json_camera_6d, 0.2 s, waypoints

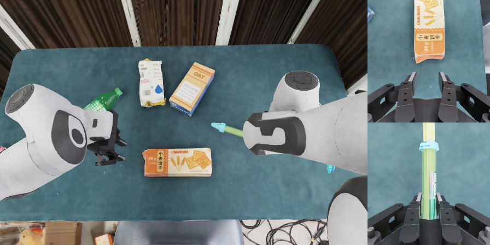R 295 67 830, 12 49 86, -34 84 -43, 21. L -190 82 743, 35 39 85, 0 91 -42, 36. Camera 857, -2 -42 -91
{"right": {"position": [0.295, 0.067, 0.830], "rotation": [0.934, 0.241, -0.263, -0.337, 0.837, -0.431], "gripper": 0.021}, "left": {"position": [-0.190, 0.082, 0.743], "rotation": [0.936, -0.143, -0.322, -0.004, 0.909, -0.416], "gripper": 0.036}}

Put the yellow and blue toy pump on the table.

{"right": {"position": [0.320, 0.112, 0.805], "rotation": [0.932, 0.261, -0.251, -0.344, 0.855, -0.389], "gripper": 0.000}, "left": {"position": [-0.189, 0.083, 0.742], "rotation": [0.934, -0.142, -0.328, -0.008, 0.909, -0.416], "gripper": 0.036}}
